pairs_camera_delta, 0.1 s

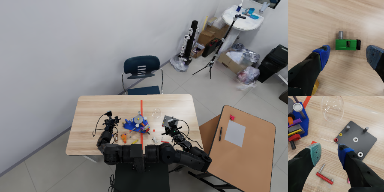R 189 236 1207, -26 -28 93, 94 -30 17, 23. L -298 230 1423, -14 4 99, 95 -28 15, 54. Camera 1359, -1 -53 -85

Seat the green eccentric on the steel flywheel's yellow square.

R: position x=+0 y=+0 z=+0 rotation rx=+0.1 ry=+0.0 rz=+0.0 grip=+1 | L: position x=-1 y=+0 z=+8 rotation rx=+0.0 ry=+0.1 rz=+0.1 grip=-1
